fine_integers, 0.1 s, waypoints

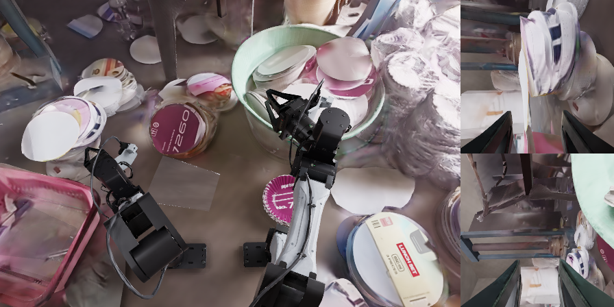R 302 -122 358, 82 57 0, -1 1 -100, 35. L 266 384 162, 72 68 -16, -5 -18 -98, 45. Camera -157 -16 884, 50 -1 -86, -2 -100 0
30156,-12205,35779,-14334,7621,-7371,3518,26563,38436,16199,-16643,6245,-6618,4509

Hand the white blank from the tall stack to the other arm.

30195,-12259,35709,-14342,7680,-7411,3452,26401,41413,16889,-16598,4685,-6137,4578
